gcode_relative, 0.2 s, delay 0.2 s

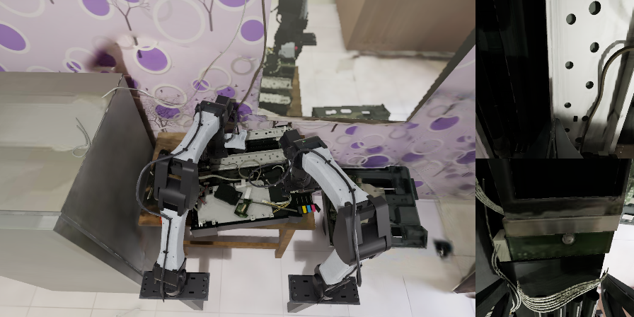R 273 -158 123, 0 -13 -99, 13 -98 13, 74. L 414 115 112, 5 1 -100, -99 -14 -5, 2. Camera -136 25 965, 53 2 -84, 3 -100 -1

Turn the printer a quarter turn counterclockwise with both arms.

T1 G91 G1 X17.6 Y-10.6 Z-0.2 A0.4 B0.5 C7.7 S33.8
T2 G91 G1 X-24.3 Y-3.8 Z0.3 A0.5 B0.3 C7.7 S0.0
